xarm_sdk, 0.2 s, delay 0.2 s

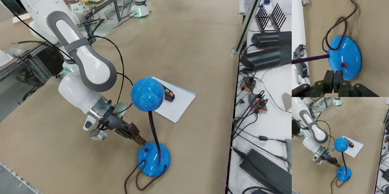R 668 -351 86, 71 -2 -71, -70 3 -71, 0. Camera 851 -542 648, -35 55 -75, 90 42 -12
arm.set_servo_cartesian([667.9, -351.4, 85.7, -134.9, 0.4, -92.3])
arm.set_gripper_position(0)

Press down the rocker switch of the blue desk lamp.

arm.set_servo_cartesian([681.6, -359.1, 67.4, -134.9, 0.3, -92.2])
arm.set_gripper_position(6)
